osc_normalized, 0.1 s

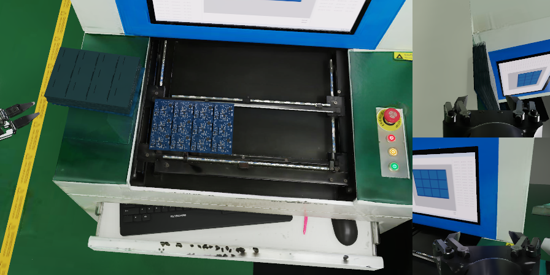R 536 -453 203, 89 36 -26, 37 -93 -1, 88. L 568 403 32, 59 -80 -12, -9 -21 97, 69. Camera 142 -22 964, 38 2 -93, 6 -100 0

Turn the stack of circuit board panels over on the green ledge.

[0.000, 0.000, 0.000, 0.000, 0.000, 0.000, -1.00, -0.005, 0.004, -0.019, -0.043, 0.019, 0.020, -0.56]
